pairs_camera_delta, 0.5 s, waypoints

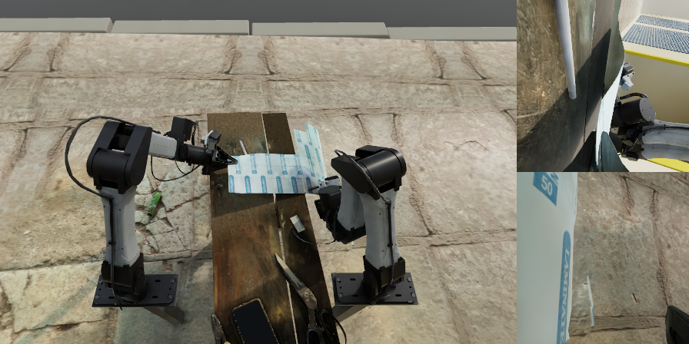R 261 87 1055, 23 -31 92, 91 -26 -32, 80. L -79 -31 992, 96 18 21, 28 -63 -72, 3. Camera 873, 0 -53 -85

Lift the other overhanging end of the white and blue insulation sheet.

R: position x=-6 y=-9 z=+9 rotation rx=-0.9 ry=-1.5 rz=-0.5 grip=+1 | L: position x=+0 y=-1 z=+0 rotation rx=+0.0 ry=-0.4 rz=+0.0 grip=-3
